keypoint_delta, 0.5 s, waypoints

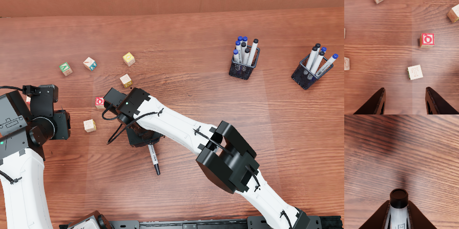R -96 850 232, 2 100 -8, 96 0 29, 13. L -319 712 259, -1 83 56, 100 -1 2, 36. Camera 896, -3 94 35, 100 3 0

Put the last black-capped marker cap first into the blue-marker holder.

R690391545408459594379472587 L500500500505500500496500500
